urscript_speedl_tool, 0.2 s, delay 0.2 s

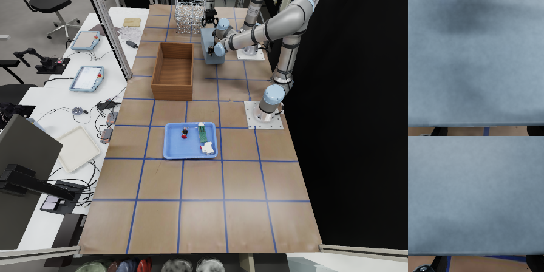R 89 881 1601, 5 95 -32, -99 0 -14, 88. L 137 884 1265, -4 95 31, 99 -1 14, 88. Camera 999, 4 86 50, 100 -4 0

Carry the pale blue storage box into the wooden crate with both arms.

speedl(in_tool([0.090, 0.036, -0.109, -0.04, 0.00, 0.14]), a=5) # right
rq_move(0) # right
speedl(in_tool([-0.001, -0.079, -0.140, -0.02, 0.01, 0.14]), a=5) # left
rq_move(0) # left
